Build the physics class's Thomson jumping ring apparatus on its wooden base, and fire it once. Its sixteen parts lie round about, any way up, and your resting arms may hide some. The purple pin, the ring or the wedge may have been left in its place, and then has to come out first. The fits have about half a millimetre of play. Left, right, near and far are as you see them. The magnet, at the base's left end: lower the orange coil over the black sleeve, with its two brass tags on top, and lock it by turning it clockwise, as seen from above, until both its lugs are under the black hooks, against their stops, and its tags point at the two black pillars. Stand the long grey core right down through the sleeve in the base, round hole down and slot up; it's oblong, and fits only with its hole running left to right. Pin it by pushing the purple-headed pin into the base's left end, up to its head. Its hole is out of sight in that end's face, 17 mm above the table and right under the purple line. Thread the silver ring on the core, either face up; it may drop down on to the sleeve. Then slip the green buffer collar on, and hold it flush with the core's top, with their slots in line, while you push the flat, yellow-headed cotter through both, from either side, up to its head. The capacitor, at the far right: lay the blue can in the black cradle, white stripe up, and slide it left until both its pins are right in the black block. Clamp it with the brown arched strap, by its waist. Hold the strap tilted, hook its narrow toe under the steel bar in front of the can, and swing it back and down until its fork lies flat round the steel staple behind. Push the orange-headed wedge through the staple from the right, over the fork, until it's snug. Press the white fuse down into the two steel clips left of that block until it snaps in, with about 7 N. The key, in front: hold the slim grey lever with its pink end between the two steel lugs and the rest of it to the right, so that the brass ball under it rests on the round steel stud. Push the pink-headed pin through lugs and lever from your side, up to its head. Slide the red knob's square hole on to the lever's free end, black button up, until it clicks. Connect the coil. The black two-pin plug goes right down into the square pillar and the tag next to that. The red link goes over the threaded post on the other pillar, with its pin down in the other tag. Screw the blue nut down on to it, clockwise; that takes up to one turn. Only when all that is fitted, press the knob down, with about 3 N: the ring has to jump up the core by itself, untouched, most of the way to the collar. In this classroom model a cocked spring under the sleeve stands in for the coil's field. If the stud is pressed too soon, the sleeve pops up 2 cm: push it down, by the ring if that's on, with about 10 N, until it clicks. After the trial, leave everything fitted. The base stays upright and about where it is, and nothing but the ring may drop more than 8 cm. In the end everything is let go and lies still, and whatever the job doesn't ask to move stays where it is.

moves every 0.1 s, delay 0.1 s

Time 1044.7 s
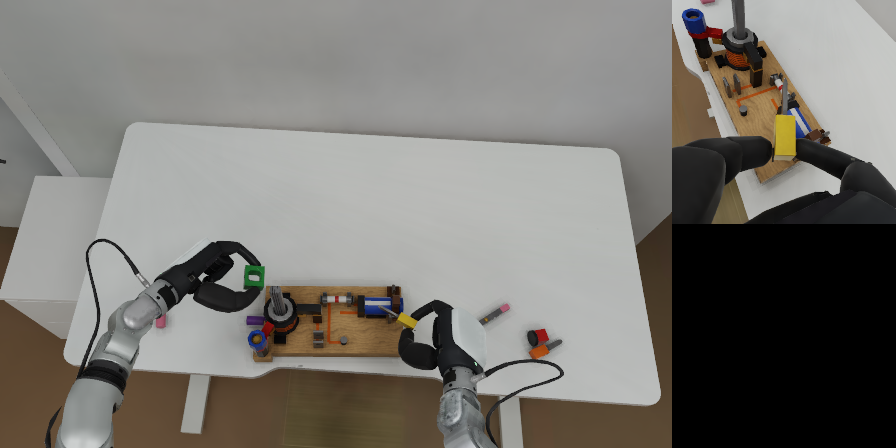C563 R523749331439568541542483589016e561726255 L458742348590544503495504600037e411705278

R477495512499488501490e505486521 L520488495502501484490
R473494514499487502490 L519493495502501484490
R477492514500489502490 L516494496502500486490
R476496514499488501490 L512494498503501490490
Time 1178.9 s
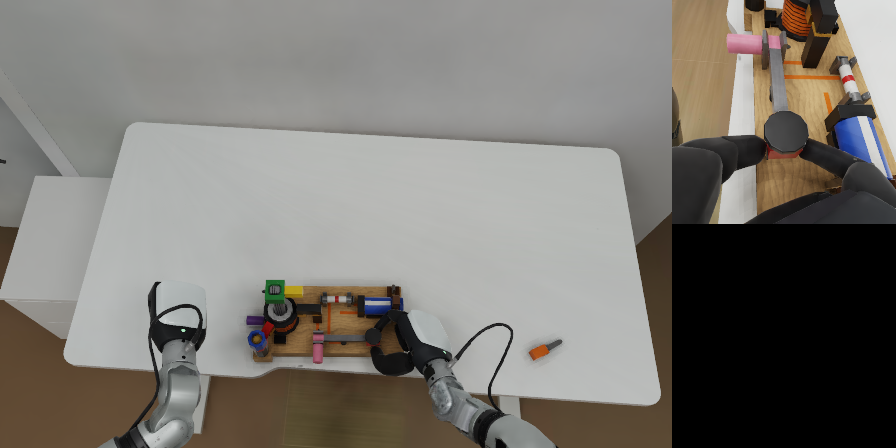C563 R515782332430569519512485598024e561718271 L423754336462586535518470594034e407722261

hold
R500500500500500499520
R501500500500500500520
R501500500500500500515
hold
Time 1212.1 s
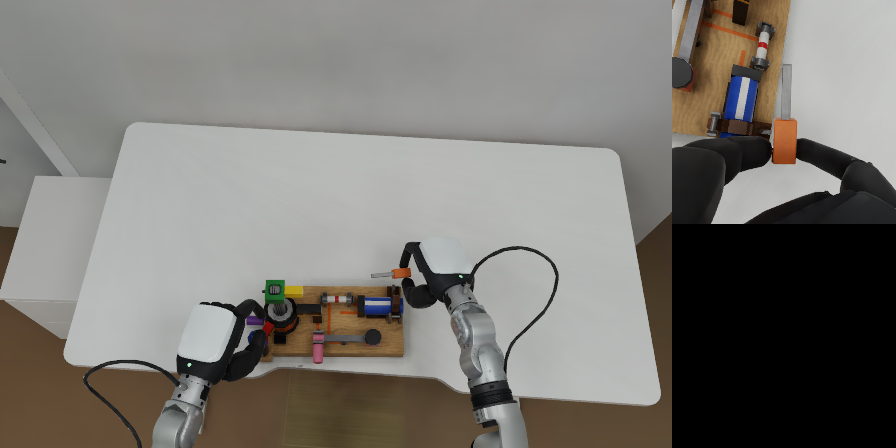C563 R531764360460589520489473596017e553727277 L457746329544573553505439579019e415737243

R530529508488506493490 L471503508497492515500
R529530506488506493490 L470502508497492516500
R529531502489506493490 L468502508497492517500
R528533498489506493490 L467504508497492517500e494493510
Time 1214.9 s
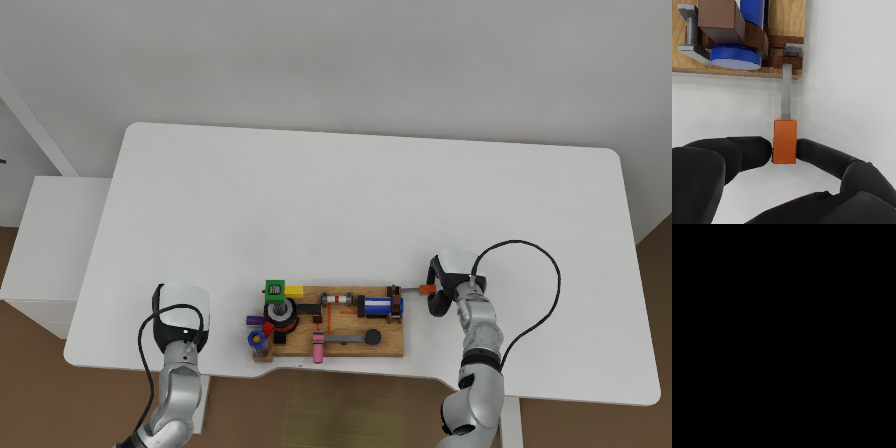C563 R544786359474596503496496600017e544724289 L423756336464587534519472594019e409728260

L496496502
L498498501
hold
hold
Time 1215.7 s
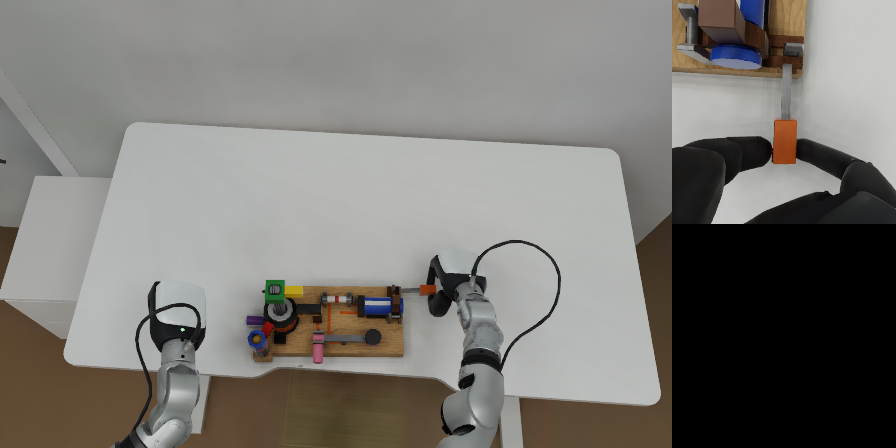C563 R544786359473596502496497600017e543723290 L422755336463586534518471594020e409728260

R496502502
R496502499
R494501499
R491498501e504505494
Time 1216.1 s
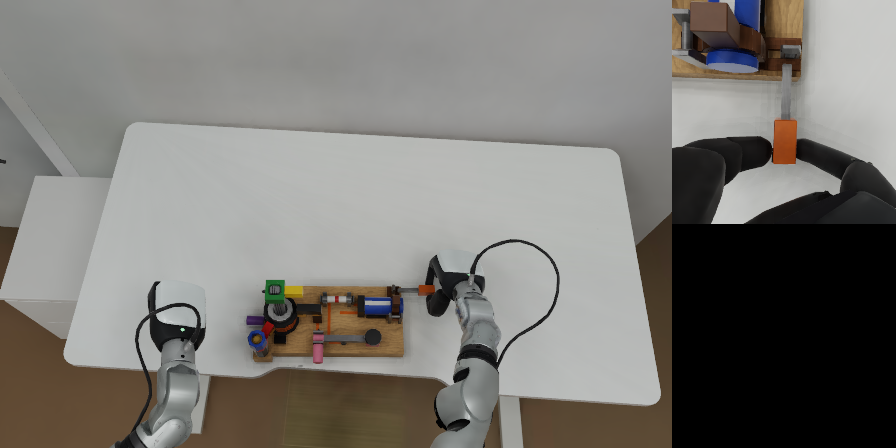C563 R543787359473596501498499600017e542723291 L422755336463586534518471594020e409728260

R490498502
R491499501
R491499500
R489499500
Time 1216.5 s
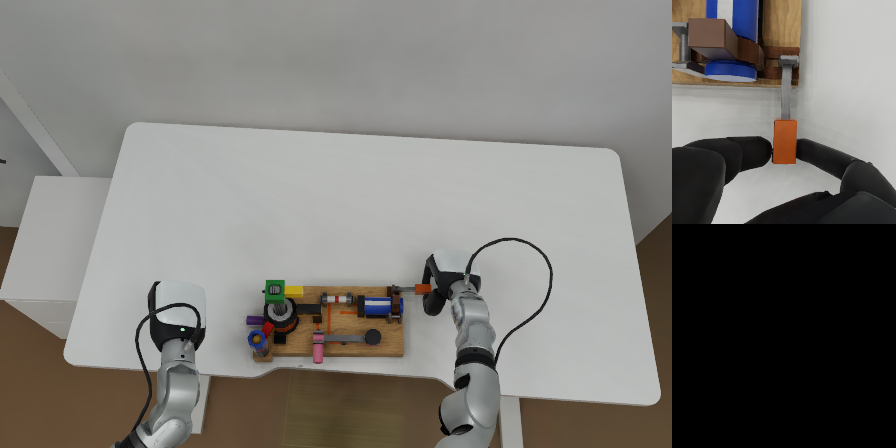C563 R541786360474596502499498600017e543725289 L422755336463586534518471594020e409728260

R489500500
R488500500
R488501500
R490500500
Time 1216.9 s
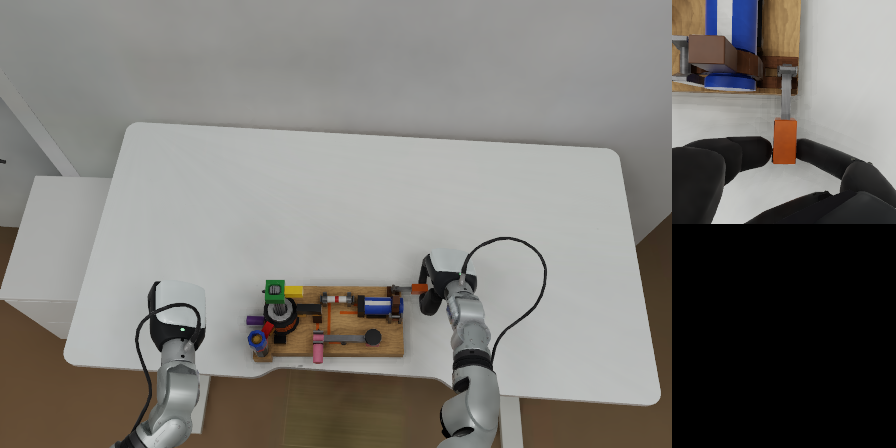C563 R539786360473596502499498600017e543725288 L422755336463586534518471594020e409728260

R489500500
R489500499
R490500500
R490500500
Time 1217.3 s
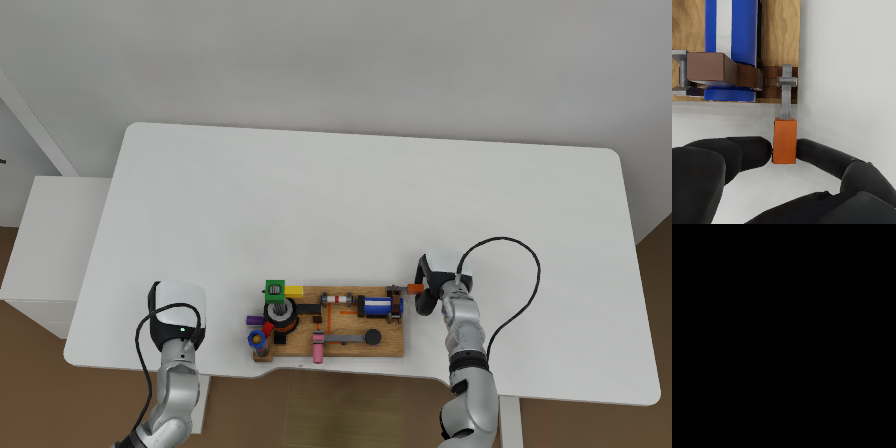C563 R537786360473596502499498600017e543726287 L422755336463586534518471594020e409728260

R490500500
R491500500
R492500500
R493500500
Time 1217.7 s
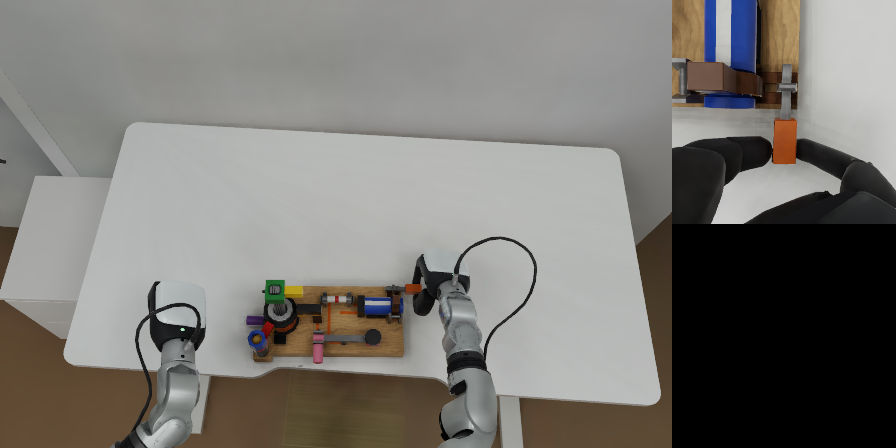C563 R536786360473596502499498600017e543727287 L422755336463586534518471594020e409728260

R494499500
R494500500
R494500500
R495499500
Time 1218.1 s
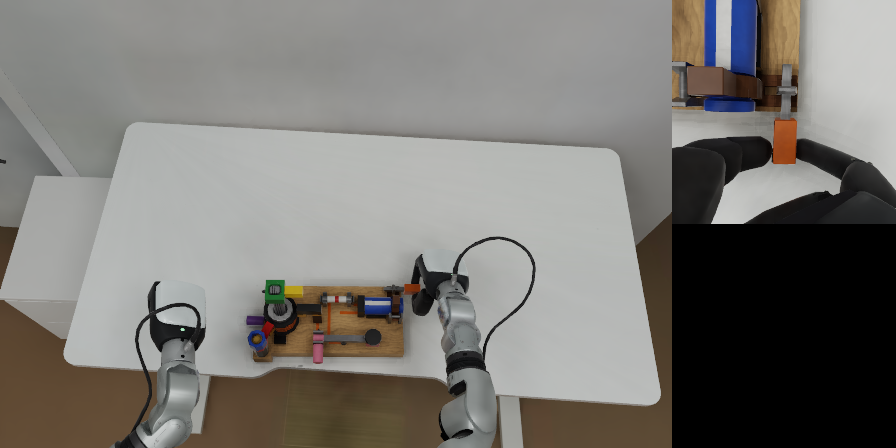C563 R536786360473596502499498600017e543727287 L422755336463586534518471594020e409728260

R496499500
R496500500
R497500500
R498500500
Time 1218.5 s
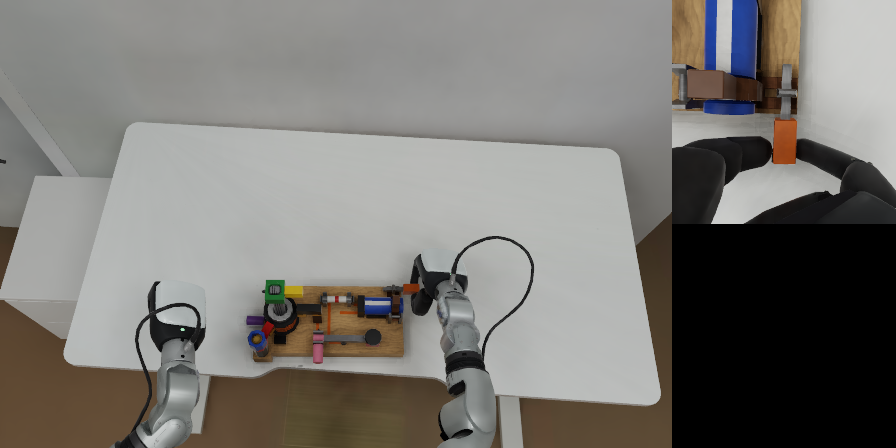C563 R535786360473596502498498600017e543727287 L422755336463586534518471594020e409728260

hold
hold
R499500500500500500521
R500500501500500500521
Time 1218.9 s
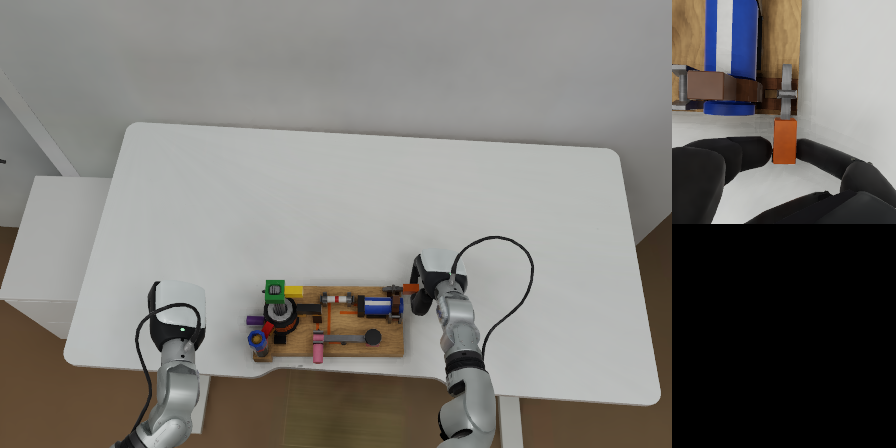C563 R535786360473596502498498600017e543727288 L422755336463586534518471594020e409728260

R506501501500500500510
R516501502
R520501502501503499500
R515500502502503499500
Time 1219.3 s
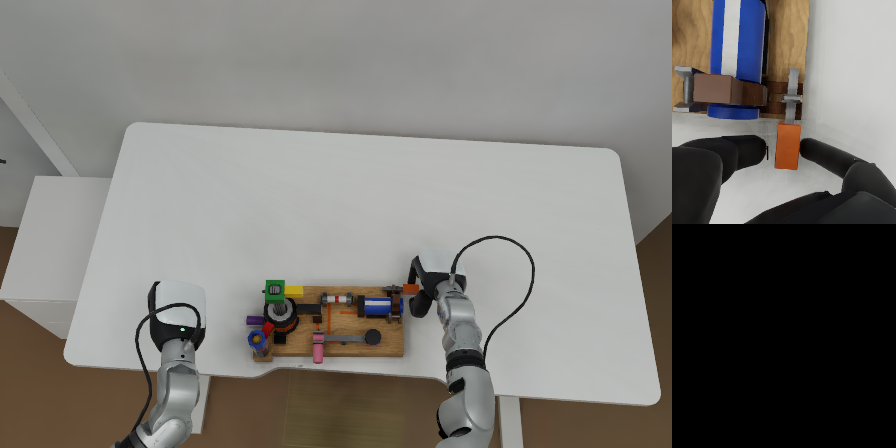C563 R536787359472596499495499600026e542726288 L422755336463586534518471594020e409728260

R514499503502503499500
R514499504502503499500
R517500502501503499500
R517501501501503499500
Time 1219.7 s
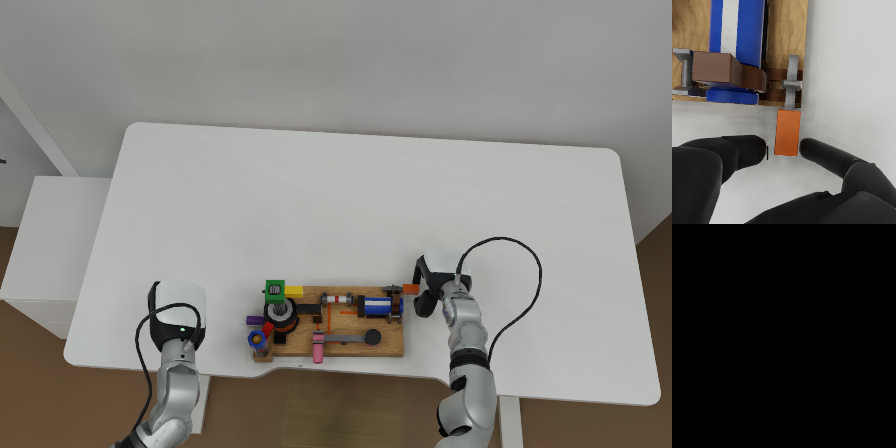C563 R538787359472596500496499600026e542725289 L422755336463586534518471594020e409728260

R514500502
R512499503
R510500501
R508501501
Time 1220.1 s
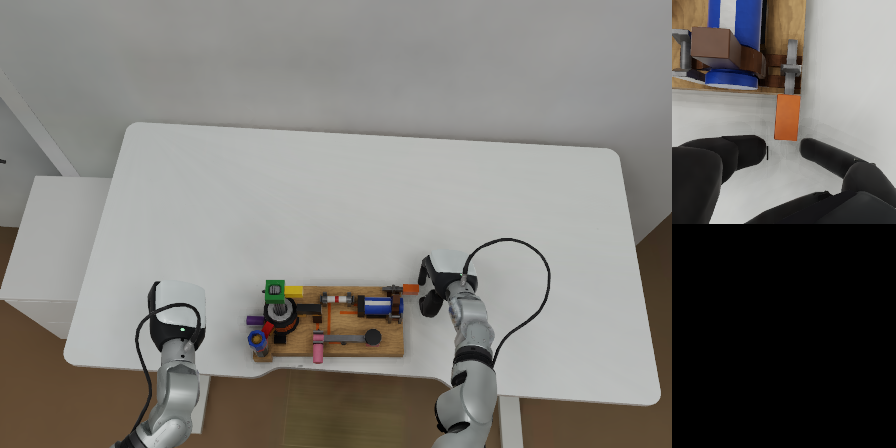C563 R540787359472596501496498600026e541724290 L422755336463586534518471594020e409728260

R507500502
R510501501500503499500
R509500501
R506500501
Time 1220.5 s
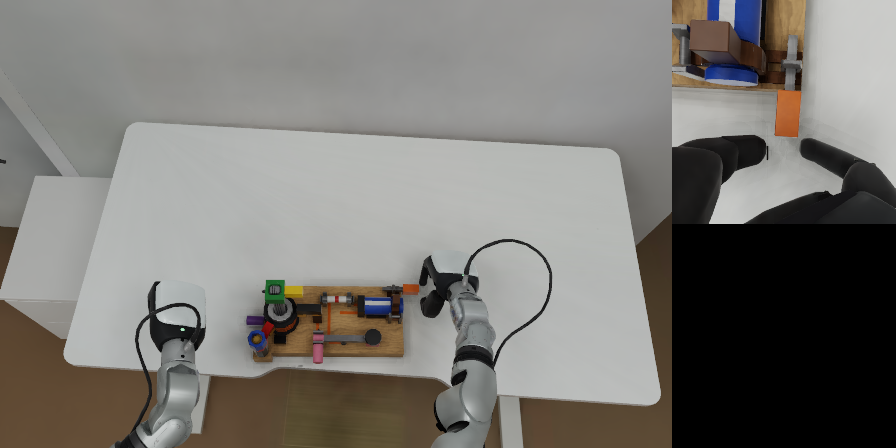C563 R541787360472596501497498600026e541724291 L422755336463586534518471594020e409728260

R503500501
R503500500
R502500499
hold
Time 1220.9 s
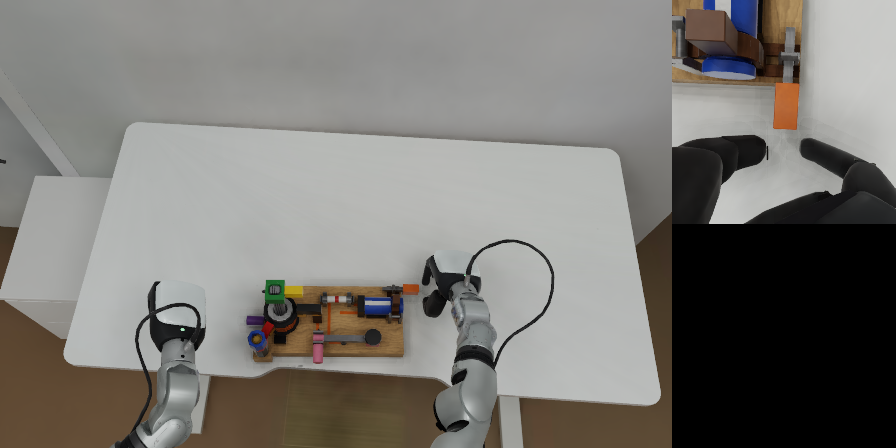C563 R542787360473596502498497600026e541723291 L422755336463586534518471594020e409728260

hold
hold
hold
hold
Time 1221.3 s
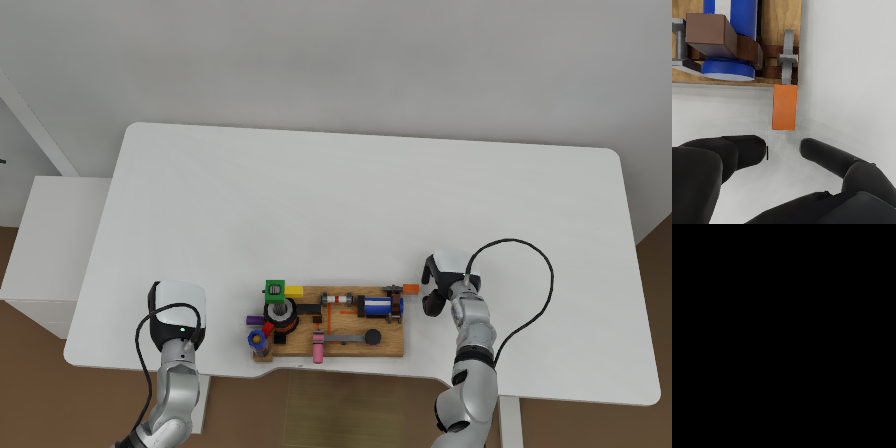C563 R542787360473596502498498600026e541724290 L422755336463586534518471594020e409728260

R500501499500500500471
R500501500500500500471
R500500501500500500495
hold
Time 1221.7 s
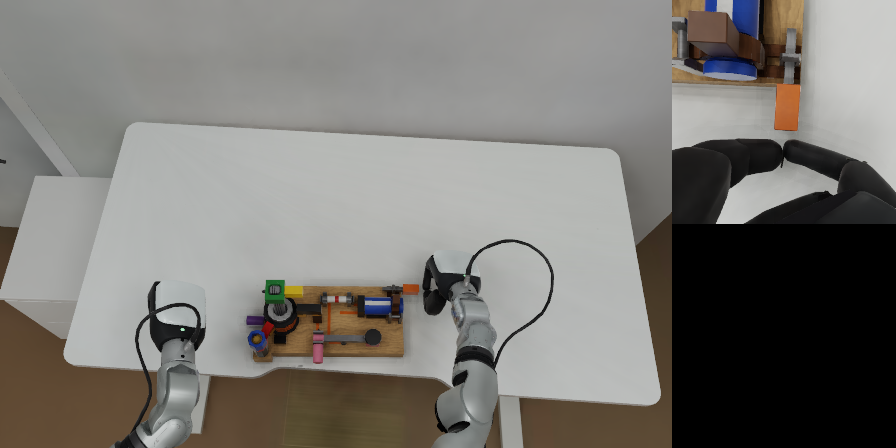C563 R542787359473596501498498600000e541724290 L422755336463586534518471594020e409728260

hold
R498498502
R496499501
R494499501
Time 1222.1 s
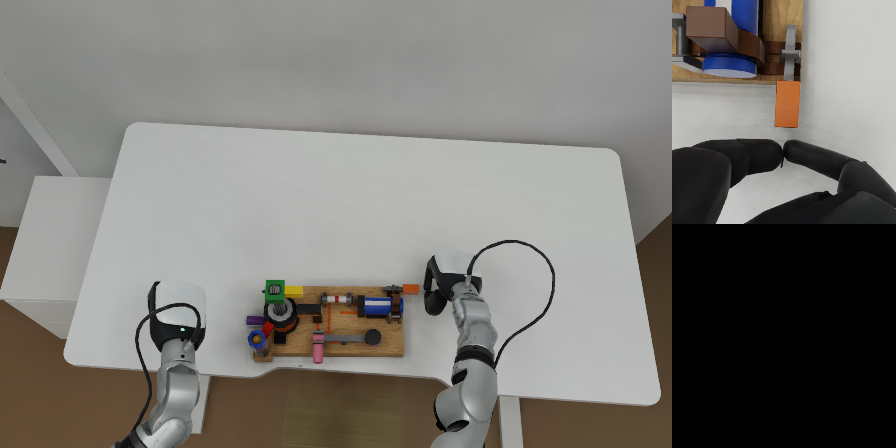C563 R541787360473596502498498600000e541724290 L422755336463586534518471594020e409728260

R493499500
R496500499
R497501499
R496501499
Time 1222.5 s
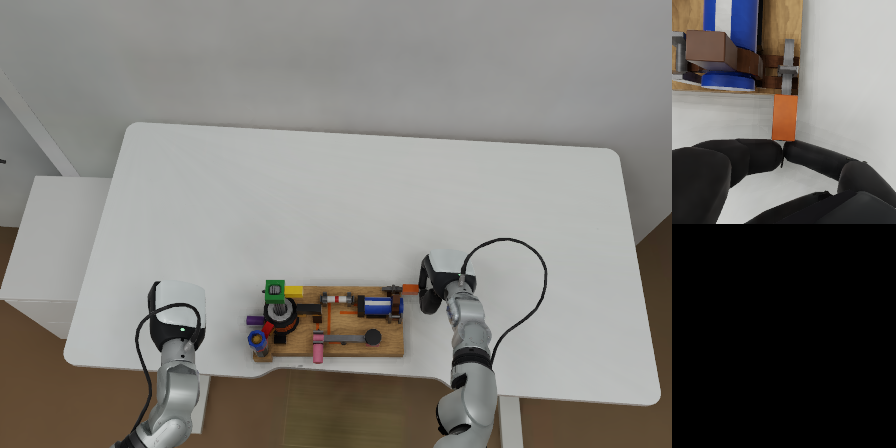C563 R539787360473596502497497600000e542725289 L422755336463586534518471594020e409728260

R496501498
R495501498
R496500499
R496501499
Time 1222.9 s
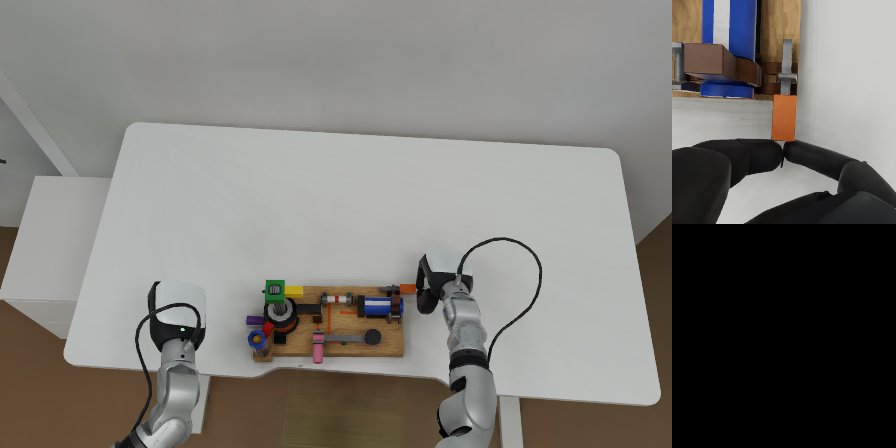C563 R538787360474596502498497600000e542726288 L422755336463586534518471594020e409728260

R495501499500499501500
R494501499
R493501499500498502500
R491501499500498502500
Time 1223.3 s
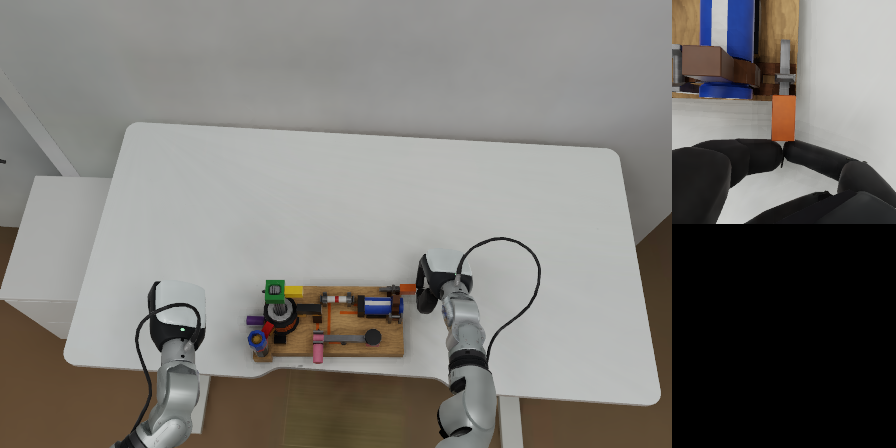C563 R538787360474597502498497600000e542726288 L422755336463586534518471594020e409728260

R490501499500498503500
R489500500500498503500
R492500499499498502500
R495501499
